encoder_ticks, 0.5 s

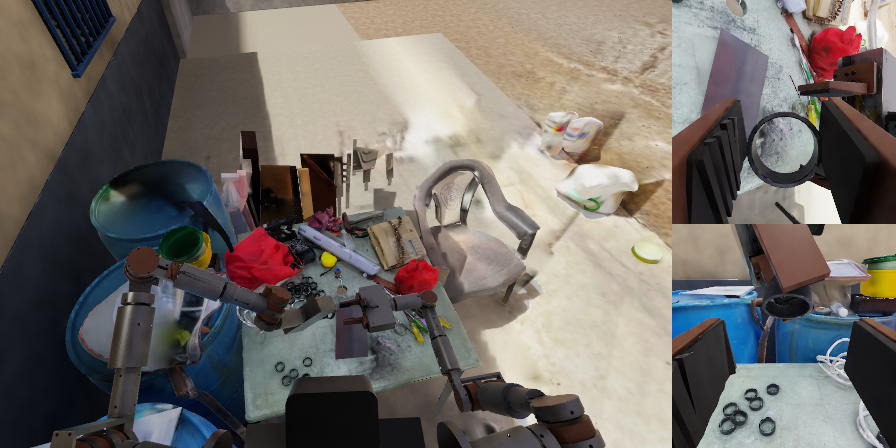R joints -70 88 95 -69 94 93 -91, 442 -42 243, -17 99 3, 99 17 0, 53. L joints -23 78 30 -108 130 -41 27, 437 15 266, 47 -52 -71, 13 -76 64, 32. Camera -114 -10 1256, 68 -1 -73, -3 -100 -2
1252,3049,3129,1260,3114,3107,1014,53,1791,2930,2394,824,3523,1587,2356,32

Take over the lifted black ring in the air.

1253,3088,3109,1253,3086,3074,1018,52,1791,2930,2394,824,3523,1587,2356,21
